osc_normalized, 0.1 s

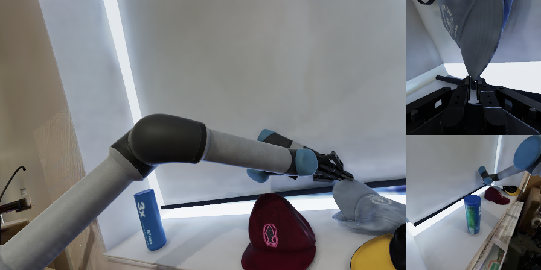R 845 -373 107, 18 -73 -66, 26 68 -68, 9. Camera 57 -464 338, 79 61 4, 60 -76 -26

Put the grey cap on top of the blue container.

[0.000, 0.000, 0.000, 0.000, 0.000, 0.000, 0.99]
